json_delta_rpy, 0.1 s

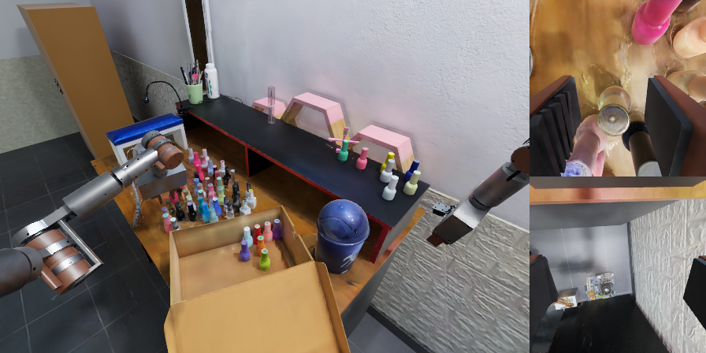R 579 -459 167, 27 -1 -96, 60 -78 17, 72. L 806 344 88, 28 19 -94, 57 -82 0, 35. Base. Head 0 37. Camera 149 -1 676, 80 0 -61, 0 -100 0

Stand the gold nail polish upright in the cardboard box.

{"left": {"position": {"x": -0.3, "y": 1.1, "z": -5.0}, "rotation": {"roll": 0.1, "pitch": 0.3, "yaw": 0.2}, "grip": 0.15}}
